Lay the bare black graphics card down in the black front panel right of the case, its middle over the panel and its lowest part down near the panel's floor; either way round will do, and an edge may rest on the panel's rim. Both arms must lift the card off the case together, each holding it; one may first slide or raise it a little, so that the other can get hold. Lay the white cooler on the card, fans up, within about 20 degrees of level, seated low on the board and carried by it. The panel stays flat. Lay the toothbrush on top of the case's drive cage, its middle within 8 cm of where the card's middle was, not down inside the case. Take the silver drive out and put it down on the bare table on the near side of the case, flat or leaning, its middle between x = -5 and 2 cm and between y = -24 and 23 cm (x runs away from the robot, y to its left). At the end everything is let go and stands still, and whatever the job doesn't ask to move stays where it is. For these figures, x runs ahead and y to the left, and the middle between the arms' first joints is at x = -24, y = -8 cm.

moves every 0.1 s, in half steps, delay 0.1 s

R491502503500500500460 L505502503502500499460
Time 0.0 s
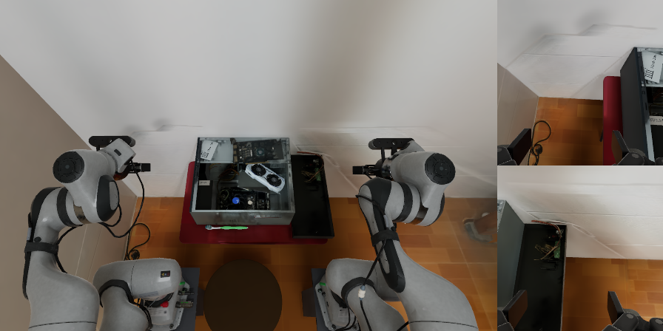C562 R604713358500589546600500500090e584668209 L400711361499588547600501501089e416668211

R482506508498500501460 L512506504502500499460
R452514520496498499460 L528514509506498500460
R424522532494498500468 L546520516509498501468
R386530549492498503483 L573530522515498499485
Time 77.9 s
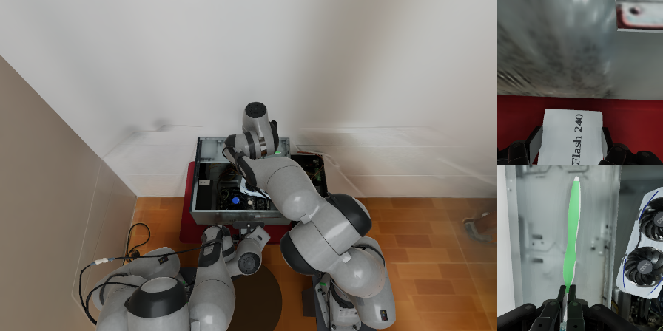C562 R504760408499598517499517402007e543659288 L499804326501588548600499500068e455660240

R501528529 L513516519507498502490
R501524527505500496494 L512510517507498502490
R501520527505500496494 L513504515507498502490
R501518527505500496494 L513502513506498500490
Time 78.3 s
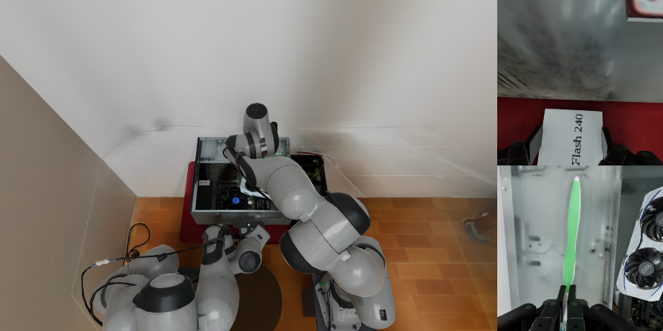C562 R504762408499599517499517401007e542659289 L499806327501588548600499500068e458661241

R501516527505500496494 L513502513
R501516527505500496494 L512502511
R500514525504500494494 L510502511
R498510520 L508502510
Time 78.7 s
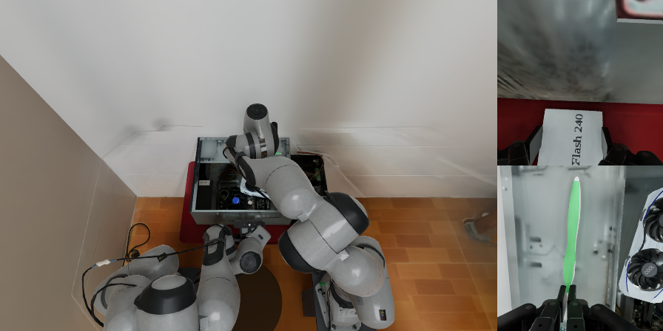C562 R505763409499598518499518402007e541660290 L500806327501587549600499500068e459662240

R496504514 L503502508
R497502505
hold
R503502495 L497500497
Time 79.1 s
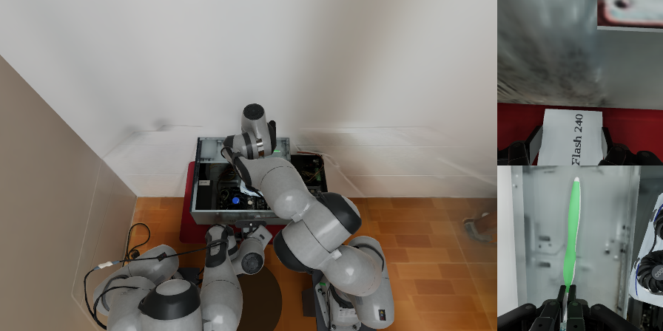C562 R504764412501598520499520402007e539662290 L501806329500586551600499500068e460664239

R504502494 L496500495
R504502494 L496500495
R504502494 L496500495
R504502494 L496500495
R504502494 L496500495
R504502492 L496500495
R504502492 L496500495
R502502493498500501540 L496500495498500501521
R502502493498500501540 L496500495498500501521
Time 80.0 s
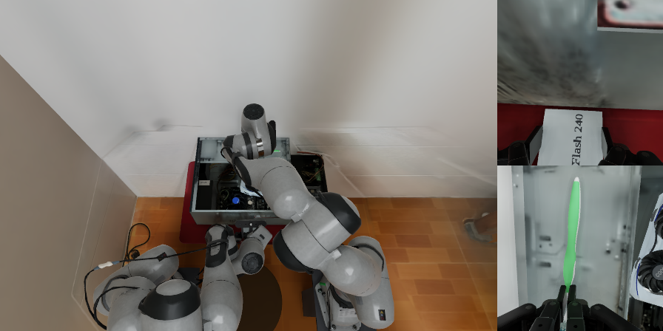C562 R504764412501598520499520402007e539662290 L501806329500586551600499501068e460664239

R502502493498500501540 L496500495498500501521
R498496501501500502540 L499500496498500501515
R495496497501500502540 L503498497
R494496496501500502540 L503498497
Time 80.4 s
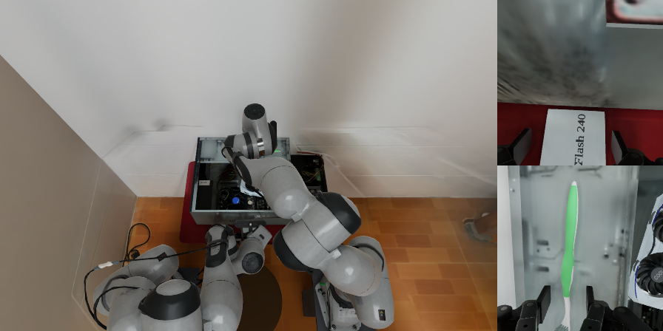C562 R505765412501598519499519402050e539662291 L500806329499586551600500501089e460664239

R493494498501500502533 L503498497
R494492500501500502520 L503498497
R495494497501500502508 L503498497
R494494496 L503498497
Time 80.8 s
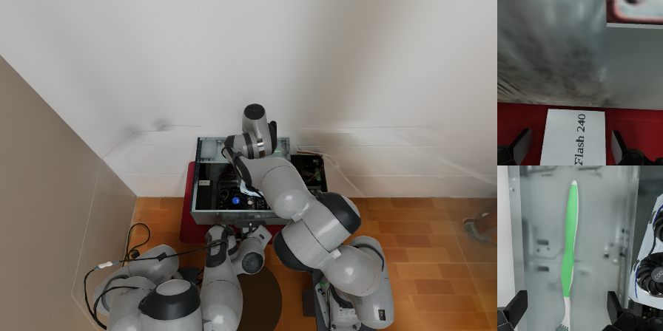C562 R505765412501598519499519402089e539662291 L500806329499586551600500501089e460664239

R495494497 L503498497
R497494497
R497494499
R500494500
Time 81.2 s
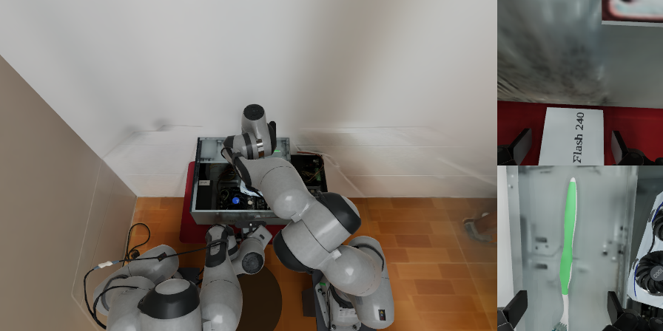C562 R504765411501598519499519402090e539662290 L501806328500586550600500501089e460663239

R502496499
hold
R504488499 L499492496
R503478497 L497484492
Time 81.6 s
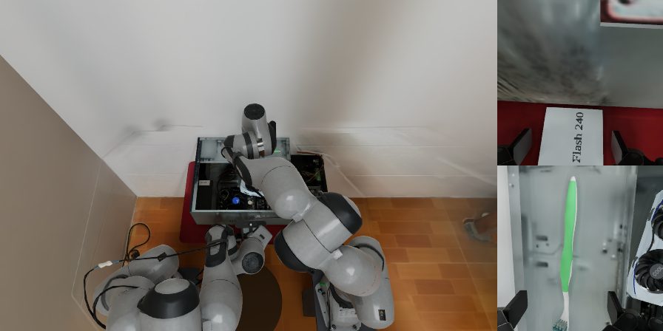C562 R504764411500598519499519402090e539662290 L501806328500586550600499501089e459663239

R504456488 L492468477496502501500
R506436479 L486456465490502501500
R516438453497504497500 L473450450475502502500
R526450428497510497500 L458452438460504501500
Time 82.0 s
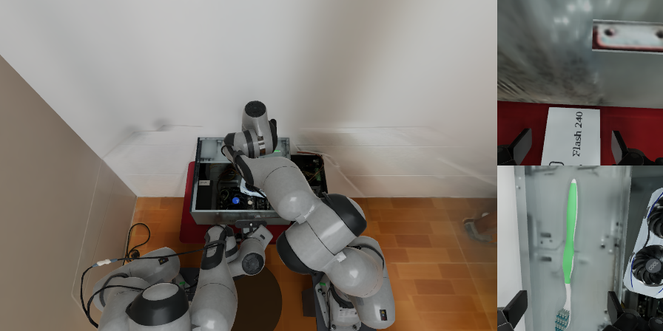C562 R504758410499598519498519402090e542659288 L501800327500586550600500501089e453660238

R541474389493516498500 L454464438454504501500
R549494359491522499500e575442409 L454476438449504500500
R551516346489524499500e571450404 L465492446460502501500
R550530348491524499500 L482494458470502499500
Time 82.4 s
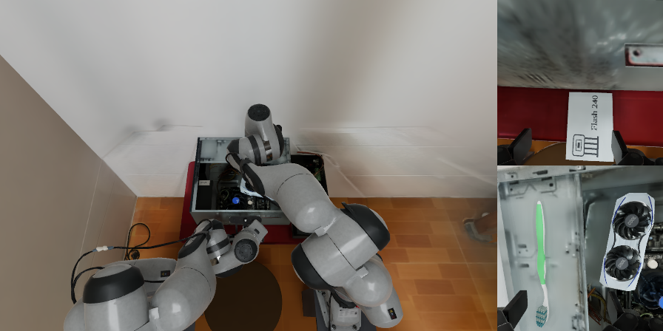C562 R508753396500599516489516402090e549653278 L494793320499594533600501499089e437649245

R544554380494518496500 L498494475485500499500
R536570414500512494500 L508490491
R526594458504508494500 L511488501
R516610486508504497500 L512488504
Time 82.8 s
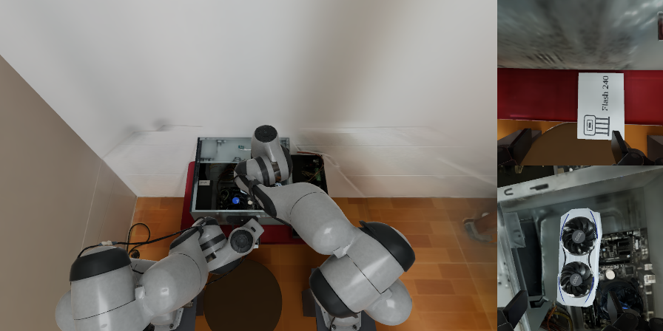C562 R513761375501600509480509402090e555649268 L492794316499597523600502498089e432645252

R508606504506502500500 L512488504
R503596514 L512488504e500510468
R498564520e464520531 L513488506e500510468
R497542522e467518520 L509488508
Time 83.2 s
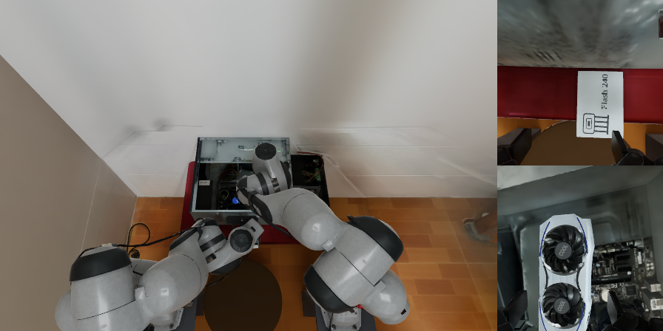C562 R515778372503599510478510403090e552650271 L492794315500598521600501499089e432645252

R497518522506498500500 L505486515508500499500
R499508523508496497500 L500488519506498500500
R500502525508496497500 L497490516506498500500
R502502525509496497500 L495494510
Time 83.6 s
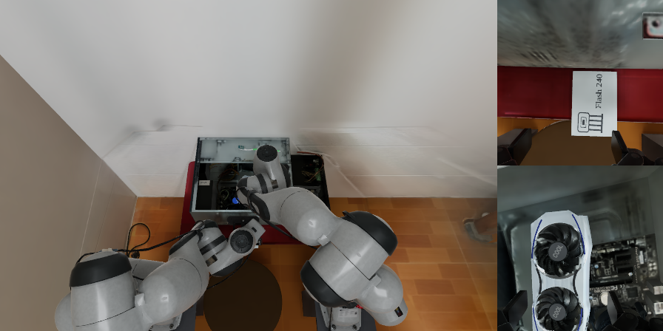C562 R515781372501600508477508403090e551651273 L494793315501597522600499498089e432646250

R502502525509496495500 L497498503
R502502525507496496500
R504502520507498496500 L499504498
R504502520505498496500 L499504496
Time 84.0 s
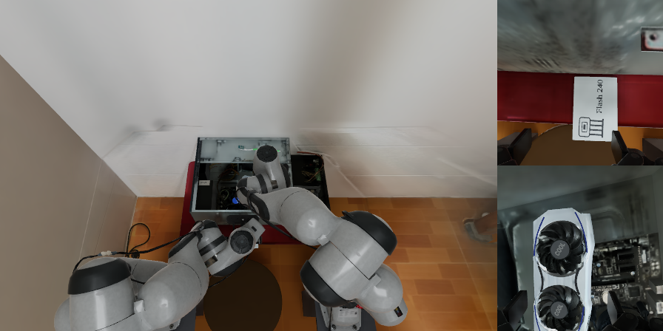C562 R514782372500600510478510403090e551651274 L493792317500597525600500499089e431647247

R503500516504500494500 L499504496
R501500510 L499504496
R497498505 L499504496
L499504496
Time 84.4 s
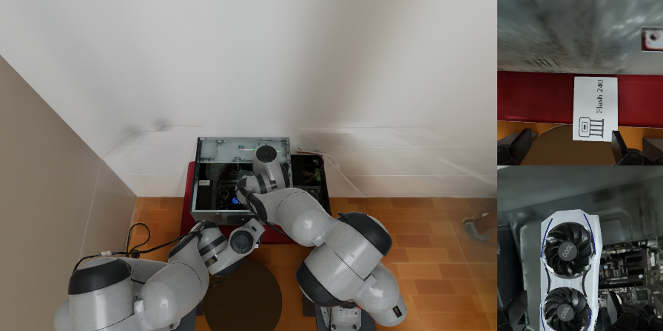C562 R515782375502599512479512403090e549652273 L493792317500597525600500499089e432647247

L499504496
R500498494 L499504498
R500498494
R500498494
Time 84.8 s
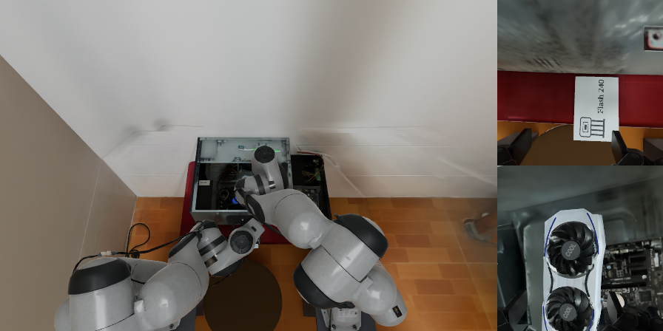C562 R515782375503599513479514403090e547653273 L493792317500597525600500499089e432647247

R498498494
R499498496
R499496496 L503502497
L503502497
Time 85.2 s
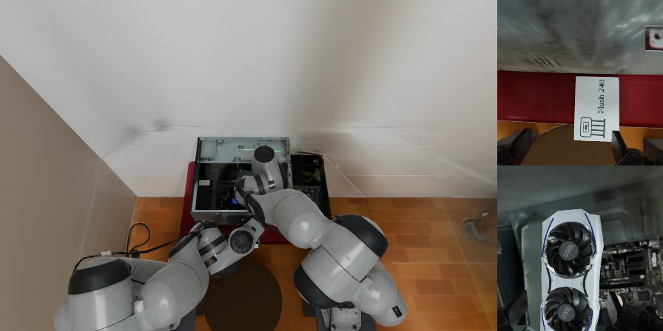C562 R515782375503599512479513403090e547653273 L493792317500597525600500499089e432647247

L503502497
R499498496 L503502497
R496500495
R496500495
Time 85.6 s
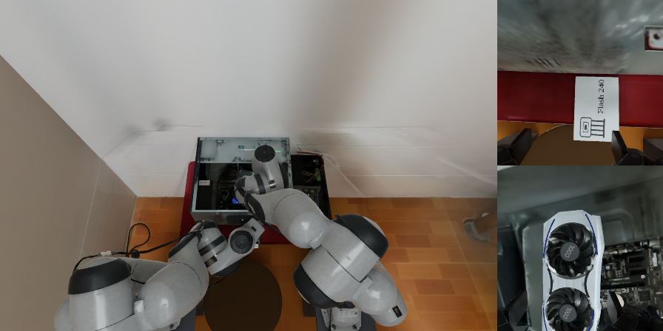C562 R515782375503599512478513403090e547653273 L493792317500597525600500499089e432647247

R496500495
R496500495
R499500496
hold
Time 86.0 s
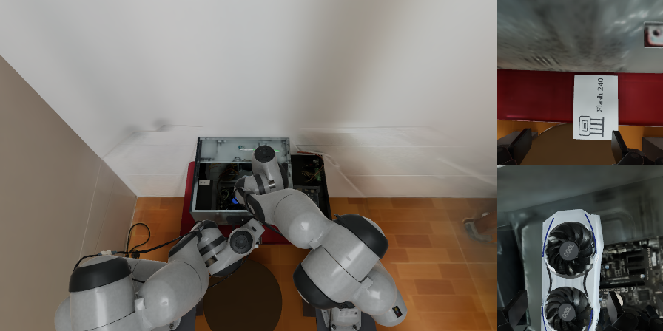C562 R515782375503599512478513403090e547653273 L493793316501597524600500499089e432647248

hold
hold
hold
hold
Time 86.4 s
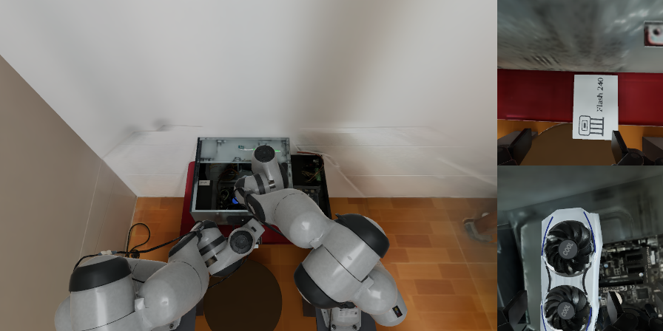C562 R515782375503599512478512403090e548653273 L493793316501597524600500499089e432646248

R504502499
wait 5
R500510506
R501522510
R501540516
